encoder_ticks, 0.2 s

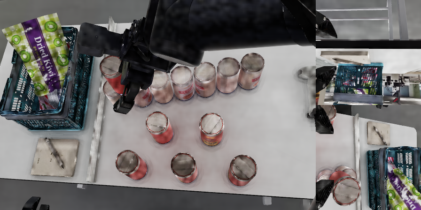R joints 66 -151 -48 -102 -80 20 20, 441 -4 255, 3 53 -85, 100 -6 0, 85. L joints 43 35 -29 -94 126 -24 -44, 183 289 32, 95 -4 -31, 31 -2 95, 54. Camera 145 -206 866, 38 16 -91, 3 -99 -16
2802,328,1503,887,1132,2274,2272,85,2535,2447,1721,981,3478,1774,1544,54

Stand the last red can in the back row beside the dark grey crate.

2816,302,1499,965,1143,2261,2325,86,2535,2447,1721,981,3478,1774,1544,55
